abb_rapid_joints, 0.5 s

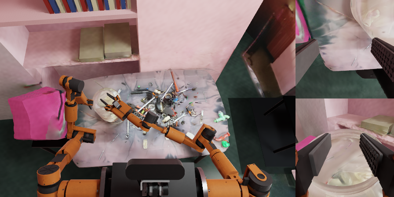R joints 146 -104 -153 -69 9 33 35, 524 270 309, 65 73 -21, 75 -66 0, 43. L joints -127 -91 101 -110 -13 145 -22, 464 391 291, 1 -2 -100, 3 -100 2, 72. Camera -29 22 1453, 43 0 -90, 0 -100 0
T_ROB_R: MoveAbsJ [145.9,-103.8,-153.4,-68.8,8.7,33.2,35.3], vmax, fine, tool0;
T_ROB_R: g_MoveTo 43.3;
T_ROB_L: MoveAbsJ [-126.9,-90.6,101.2,-110.0,-12.5,145.1,-21.8], vmax, fine, tool0;
T_ROB_L: g_MoveTo 72.3;

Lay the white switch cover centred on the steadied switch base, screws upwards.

T_ROB_R: MoveAbsJ [145.9,-103.0,-149.9,-73.3,11.7,37.7,30.4], vmax, fine, tool0;
T_ROB_R: g_MoveTo 72.2;
